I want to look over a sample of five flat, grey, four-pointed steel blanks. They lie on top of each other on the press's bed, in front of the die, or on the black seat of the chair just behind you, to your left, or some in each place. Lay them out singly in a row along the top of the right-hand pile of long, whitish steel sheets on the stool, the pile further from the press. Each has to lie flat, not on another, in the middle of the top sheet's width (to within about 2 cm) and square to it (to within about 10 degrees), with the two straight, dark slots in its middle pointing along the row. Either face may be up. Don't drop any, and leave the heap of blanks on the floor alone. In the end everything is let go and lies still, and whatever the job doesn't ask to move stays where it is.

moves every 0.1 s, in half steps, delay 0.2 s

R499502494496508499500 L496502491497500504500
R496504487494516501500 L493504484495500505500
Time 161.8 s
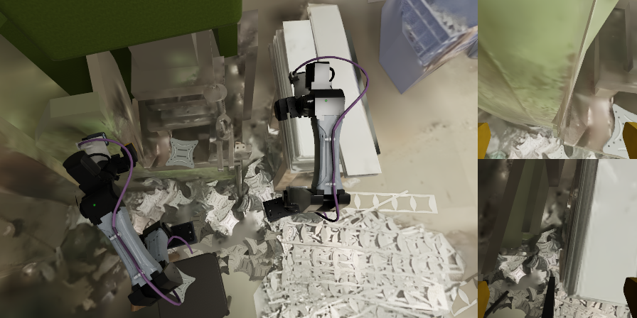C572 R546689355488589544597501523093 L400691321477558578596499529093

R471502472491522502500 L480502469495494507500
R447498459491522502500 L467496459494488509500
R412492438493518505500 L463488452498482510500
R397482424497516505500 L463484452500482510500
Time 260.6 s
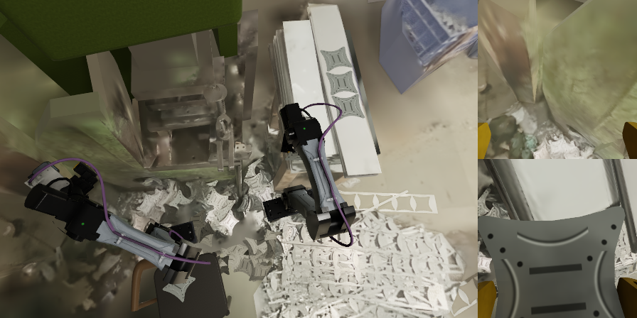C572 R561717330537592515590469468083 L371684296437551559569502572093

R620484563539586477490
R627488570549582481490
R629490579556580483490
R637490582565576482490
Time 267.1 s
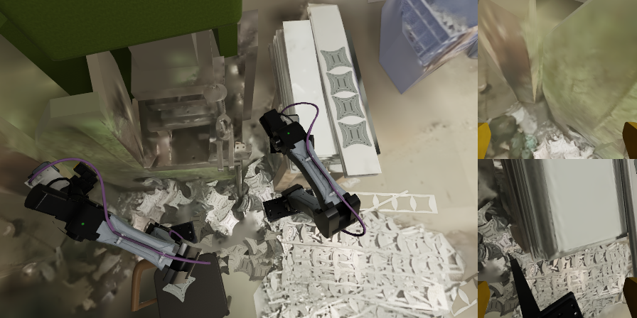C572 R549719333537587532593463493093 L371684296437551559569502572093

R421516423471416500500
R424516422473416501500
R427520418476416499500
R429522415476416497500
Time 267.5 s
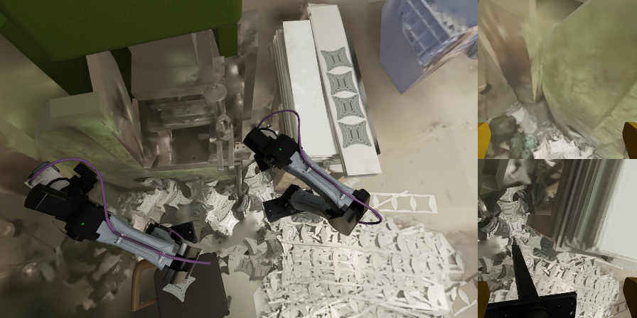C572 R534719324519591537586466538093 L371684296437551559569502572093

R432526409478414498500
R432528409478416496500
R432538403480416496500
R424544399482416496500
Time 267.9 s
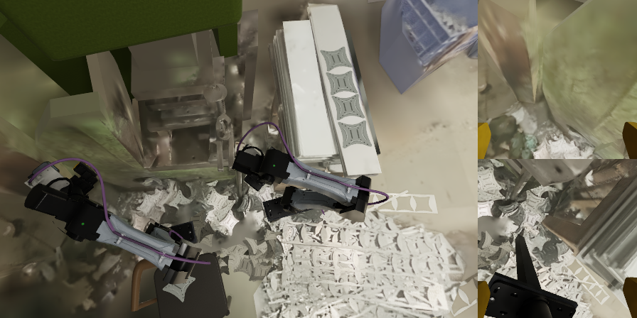C572 R521721312502594534559471575093 L371684296437551559569502572093

R420556390483416493500
R417564386485416493500
R417576373489416494500
R417586365491416496500
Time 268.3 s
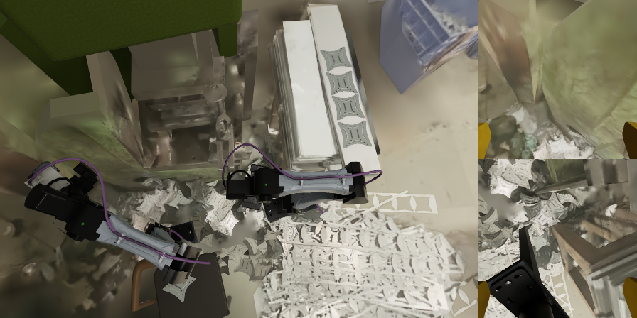C572 R512727296493596527518475595093 L371684296437551559569502572093

R421594354494418499500
R424602348496420501500
R431610346497426504500
R435612344496430507500
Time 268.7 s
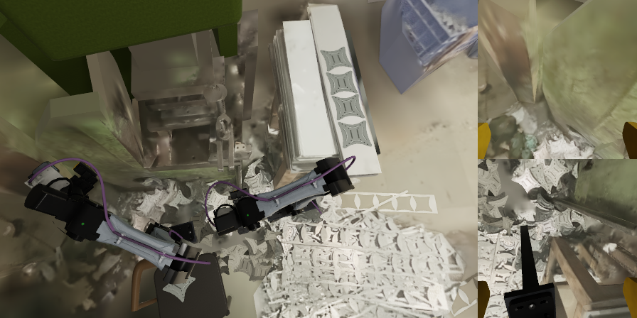C572 R501740276489597522472476593093 L371684296437551559569502572093

R438614349496438509500
R438614351496444511500
R429612355495452515500
R415604353492458521500
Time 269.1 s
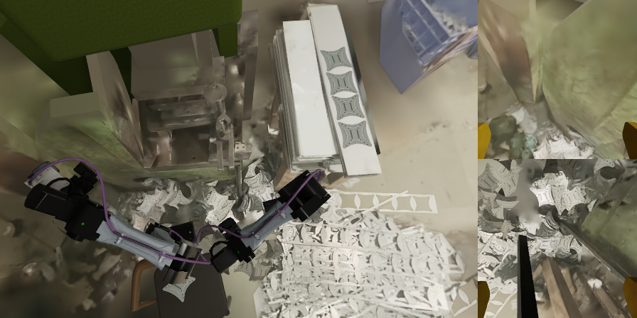C572 R494759254484597519440475576093 L371684296437551559569502572093

R396598355489466526500
R389598360488470530500
R381598368487476534500
R381600372489478536500
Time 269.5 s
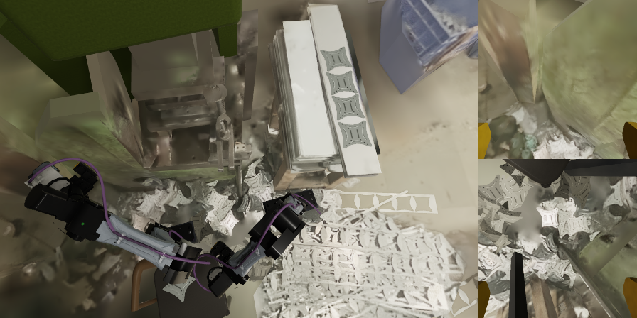C572 R485778235478596515427473563093 L371684296437551559569502572093

R382600375486482540500
R383602373486482542500
R393608373477480536500
R397616370469478531500
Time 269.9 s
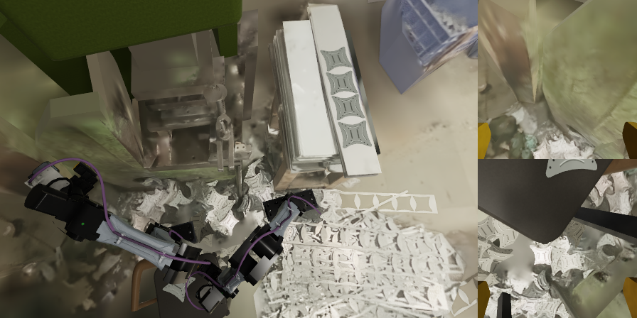C572 R469796218464593509426465557093 L371684296437551559569502572093

R405616383455474511500
R411614393440468494500
R403588436432468482500
R387564475431472480500
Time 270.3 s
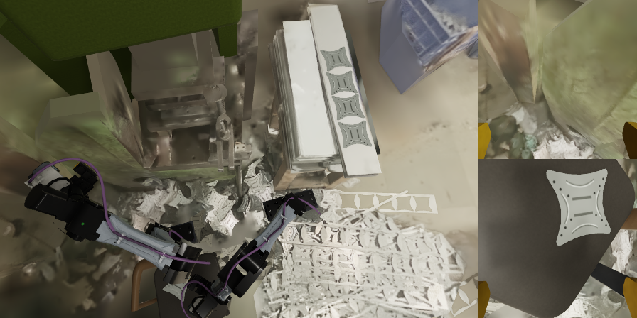C572 R455815201454589493424465555093 L371684296437551559569502572093

R392544499440478486500
R404536501449480492500
R439532488460480496500
R470534476470478498500
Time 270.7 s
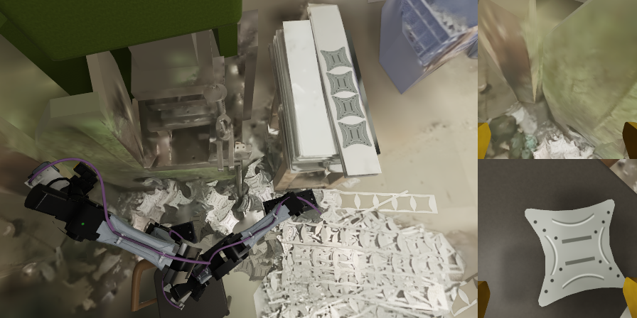C572 R435826203462587468421487559093 L371684296437551559569502572093

R493538474478480498500
R500540482484484497500
R502544490489486496500
R503546496491488494500
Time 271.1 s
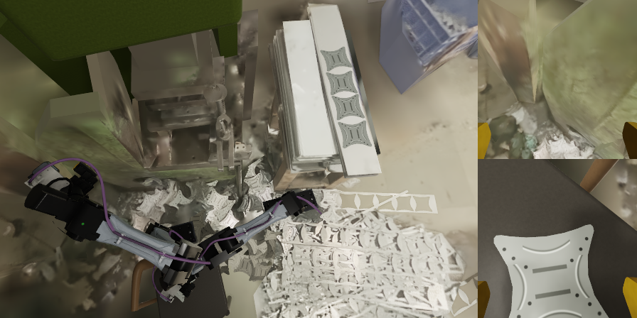C572 R426829202462581455418494557093 L371684296437551559569502572093

R506538499493490495500
R513530498493492495500
R519524496495492495500
R518520491493492496500
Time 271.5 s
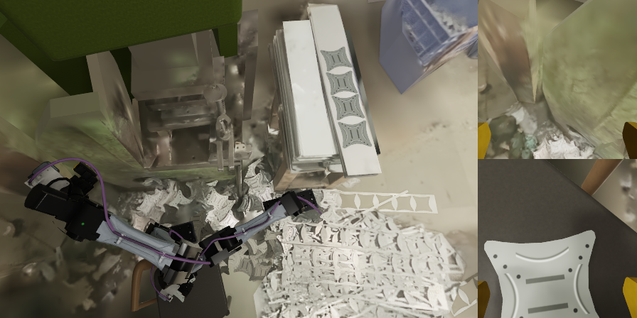C572 R424832202463580453417495556093 L371684296437551559569502572093

R518520493493492496500
R516520493493492496500
R513520494495492497500
R507514495496494499500
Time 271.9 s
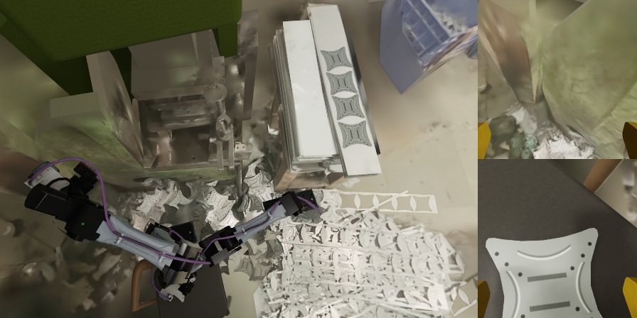C572 R424832202464580452417496556093 L371684296437551559569502572093

R499500496
R491490496
R489486496
R489486496
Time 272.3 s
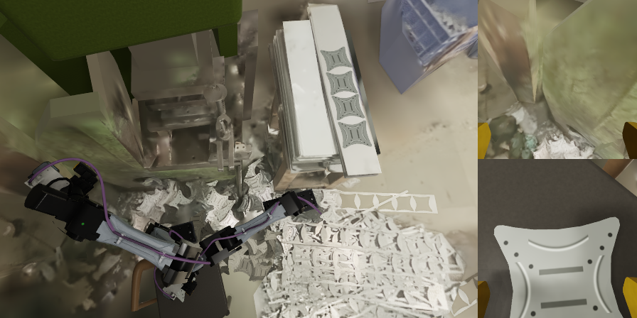C572 R428837202469581450415500553093 L371684296437551559569502572093

R491490496
R491490496
R491490496
R493492496
R494494499
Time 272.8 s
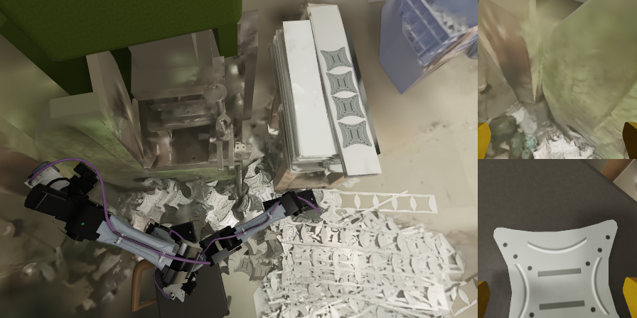C572 R427836202468580449415500553093 L371684296437551559569502572093

R496494499
R490500500
R484506501499502504500
R485508501
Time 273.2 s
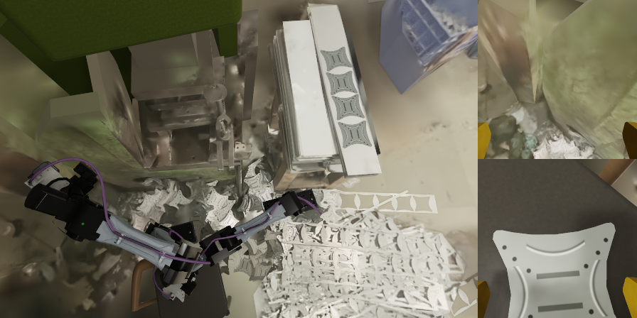C572 R427836202468580449415499553093 L371684296437551559569502572093

R506528511
R525544517506500491500
R529546518506500491500
R526540515506500491500
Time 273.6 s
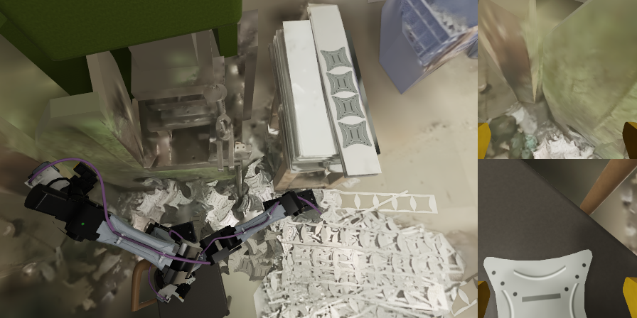C572 R421831199463576447415496553093 L371684296437551559569502572093

R524536515504500491500
R522534514504500493500
R518526512504500493500
R511512506
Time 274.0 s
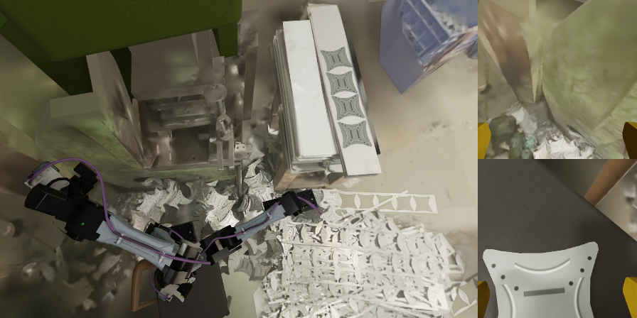C572 R422834200464577447415497553093 L371684296437551559569502572093

R505504503
R504502501
R504502501
hold
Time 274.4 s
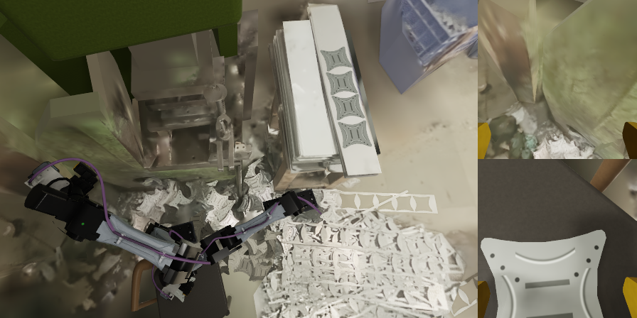C572 R424836202465578448415498553093 L371684296437551559569502572093

hold
hold
hold
R498496498
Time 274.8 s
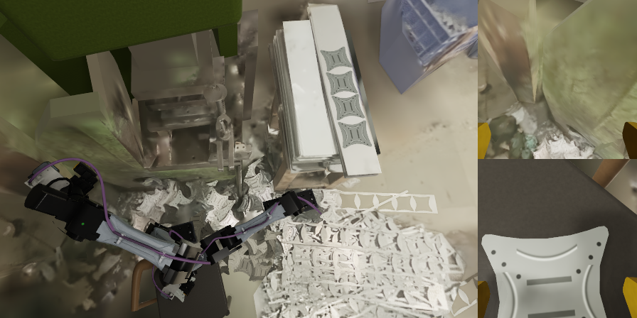C572 R424837202466579449415498553093 L371684296437551559569502572093

R498496498
R504506501
R509516504500500498500
R513522507
R516528509503500496500
R518532510
R518530510503500496500
R513522507
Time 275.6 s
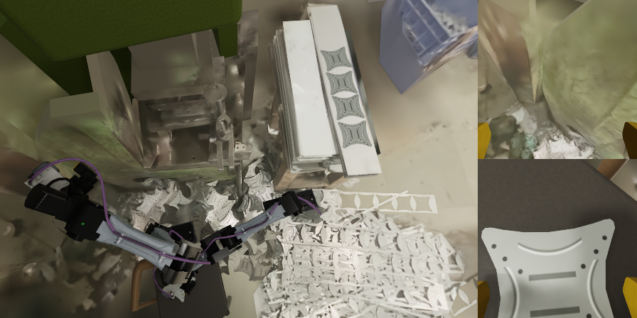C572 R426839203467580449415499553093 L371684296437551559569502572093

R507514504
R504506503
R504506503
R504506501
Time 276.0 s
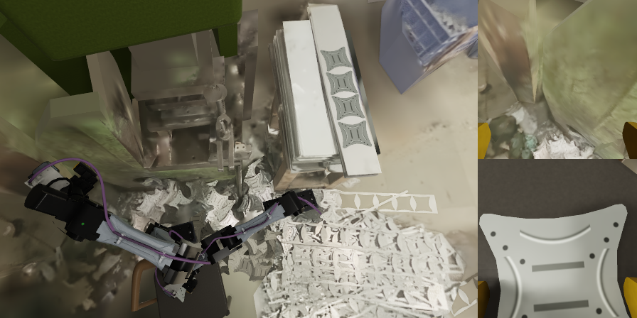C572 R428841203469581450415500553093 L371684296437551559569502572093

R504506501
R504506501
R504506503
R504506501
R504506503
R504506501
R502504502
R504506503
R504506503
R505508503500502498480
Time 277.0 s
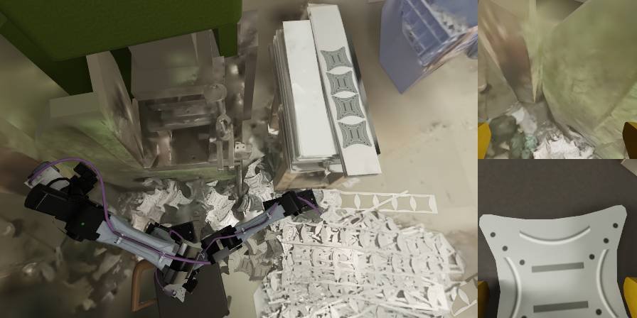C572 R427841203468580449415500553093 L371684296437551559569502572093

R507510505502502498480
R507510505503502496488
R507510507503502496490
R494492501502502500490
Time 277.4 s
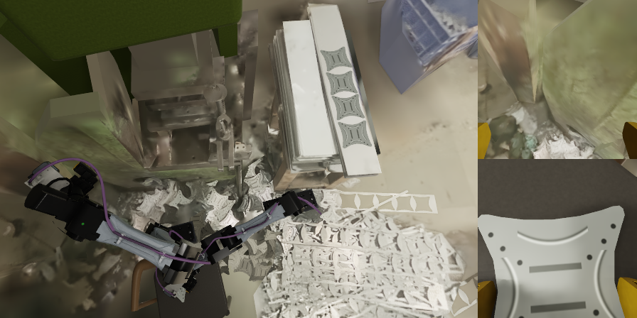C572 R427841203468580449415500553084 L371684296437551559569502572093

R483474495500502502490
R468450487496502507490
R455426481496502511490
R457428479496502511490
R457430479496502509490
R457430479496502509490
R457428481496502511490
R457430479496502511490
R457430481496502509490
R457430481496502511490
R459436482496502509490
R468452486496502507490
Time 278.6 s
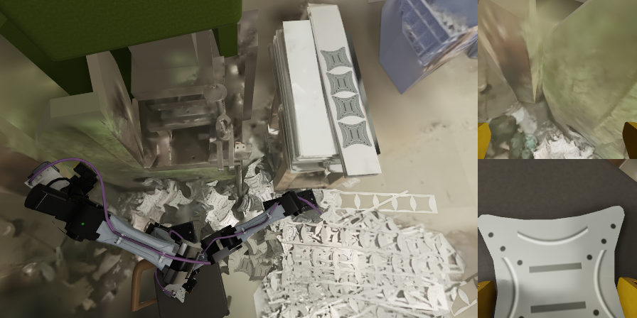C572 R427840203467579449415499553084 L371684296437551559569502572093

R487480495
R500504502
R505512503
R504510503
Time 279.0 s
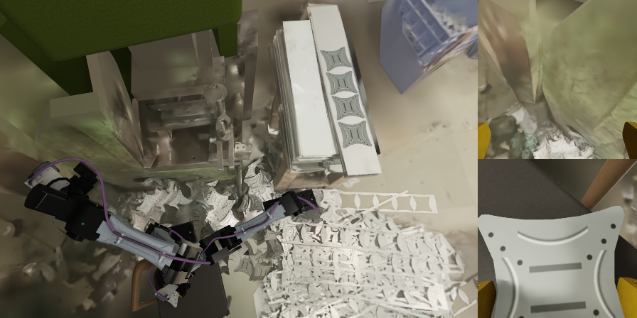C572 R421831200463577447415496553083 L371684296437551559569502572093

R502508500
R502510500
R506512501
R507516504
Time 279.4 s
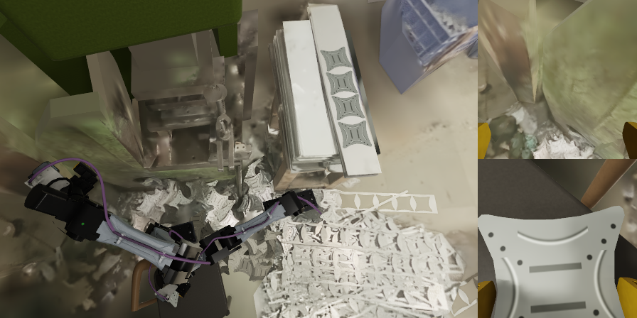C572 R421831200464577448415496553083 L371684296437551559569502572093

R511518506
R509518506
R509518506
R509512504500500500490
R508508502
R512502502502502500490
R516494501
R518486502504504503490
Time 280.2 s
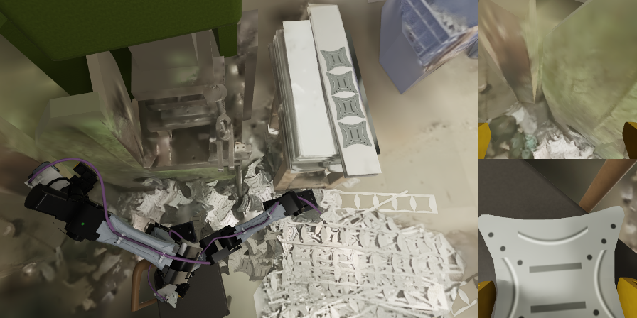C572 R421831200463577447416496553083 L371684296437551559569502572093

R506458489501504506490
R485424473499504516490
R469400459497506524490
R473396460505514527490
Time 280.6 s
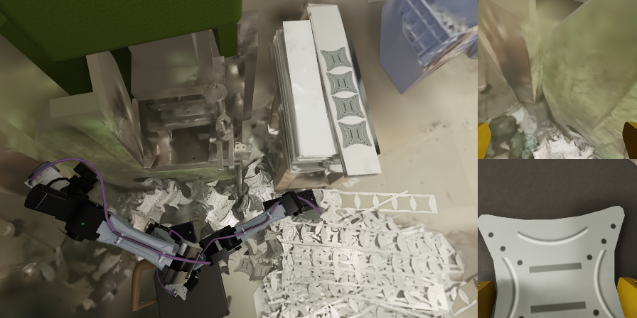C572 R430840206469583454417500555083 L371684296437551559569502572093

R488406469513520529490
R536418474527526526490
R572426476538530526490
R618410468538518516490
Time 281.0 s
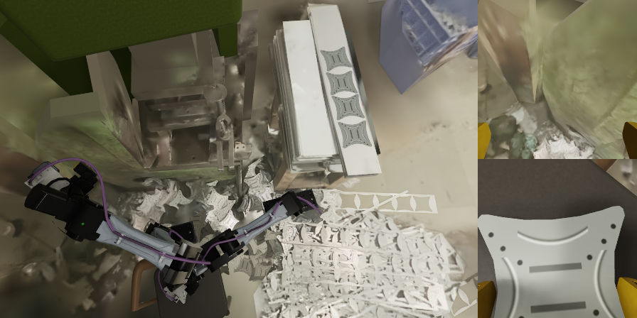C572 R432832203461584461420491559083 L371684296437551559569502572093

R642390461533504509490
R635358488521496496490
R617340517513494484490
R599334554505494473490
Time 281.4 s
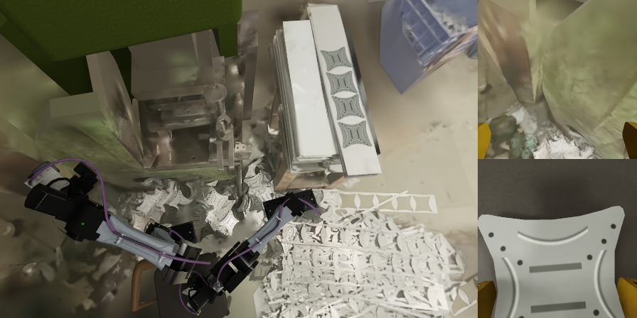C572 R457825199460590481421477557083 L371684296437551559569502572093

R592342581501496465490
R605356598498492457490
R615368610497488453490
R623376622495486452490
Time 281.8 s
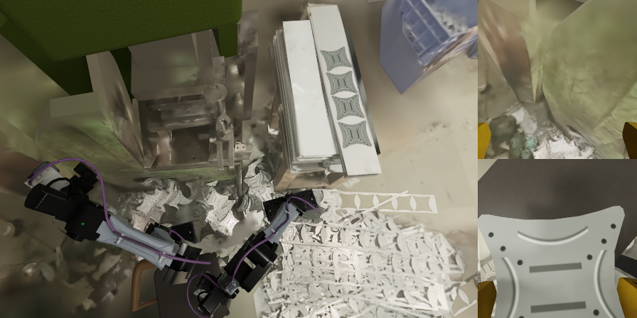C572 R472800205470594482417484554083 L371684296437551559569502572093

R627378629493484452490
R630380638495484452490
R629382642498486451490
R627382641499492453490
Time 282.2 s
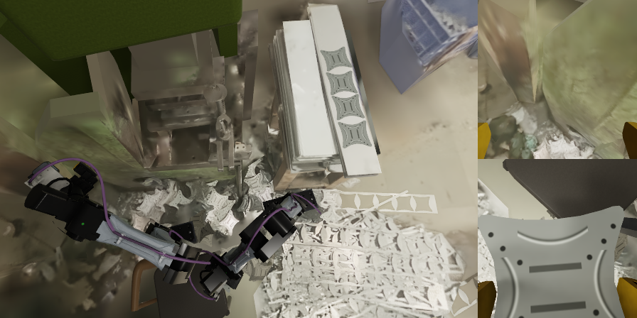C572 R485779224487597478416501554083 L371684296437551559569502572093

R631382642500498451490
R628378634501510453490
R626374623499522453490
R615368607496540460490
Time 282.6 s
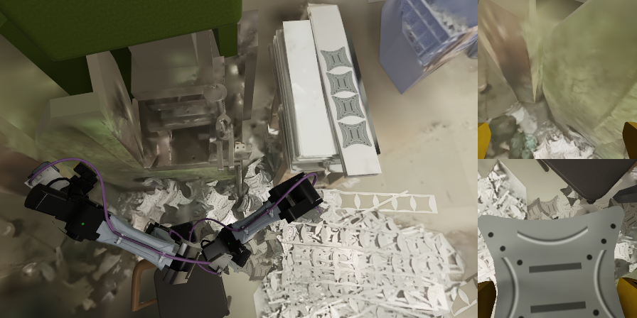C572 R493759244499597475419513557083 L371684296437551559569502572093

R598358593492554470490
R579360577491566482490
R572372567490574488490
R571398565492578488490
